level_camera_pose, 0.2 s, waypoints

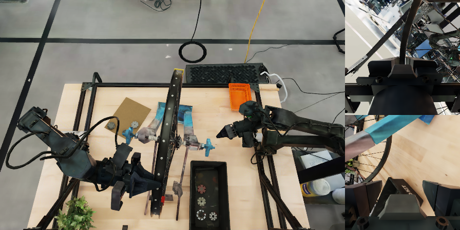R 220 865 307, -72 68 -11, 61 70 37, 65. L -36 556 70, 99 1 -16, 10 74 66, 11. Camera 1033, 1 91 42, 100 -1 0
R555716327428568489561570537065 L491639268599501484510574566011

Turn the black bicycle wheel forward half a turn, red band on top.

R545711352409542496540589522066 L496624295599500483503598521008
